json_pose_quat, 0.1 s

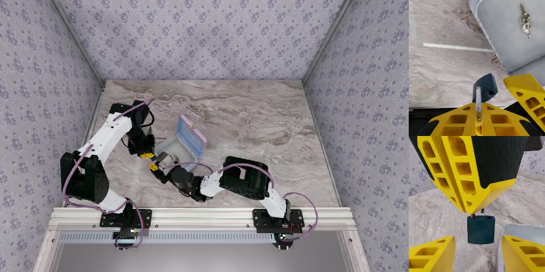R 206 188 105, 65 75 -13, 76 -65 1, 40. L 220 214 136, -17 -18 -97, 18 -97 15, 4. Camera -164 -8 945, 50 0 -86, 0 -100 0
{"right": {"position": [0.206, 0.188, 0.105], "rotation": [0.273, -0.681, -0.315, -0.602], "gripper": 0.040}, "left": {"position": [0.220, 0.214, 0.136], "rotation": [0.086, 0.989, 0.082, -0.091], "gripper": 0.004}}

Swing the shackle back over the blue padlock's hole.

{"right": {"position": [0.215, 0.195, 0.101], "rotation": [0.272, -0.682, -0.320, -0.598]}, "left": {"gripper": 0.000}}
